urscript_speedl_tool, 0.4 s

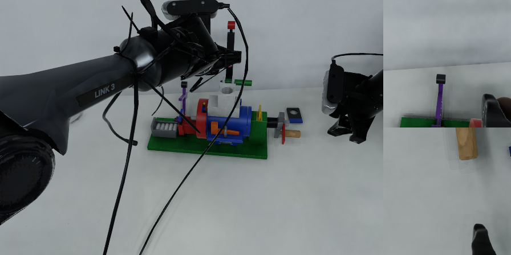R 272 482 466, -26 91 33, 29 -25 92, 36. L 0 354 518, 5 62 78, 100 0 -6, 19. Camera 547, -4 72 69, 100 5 0

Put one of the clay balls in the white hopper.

speedl(in_tool([0.000, 0.000, 0.000, 0.00, 0.00, 0.00]), a=5) # right
rq_move(162) # right
speedl(in_tool([-0.049, 0.080, -0.017, -0.09, -0.04, 0.08]), a=5) # left
rq_move(255) # left
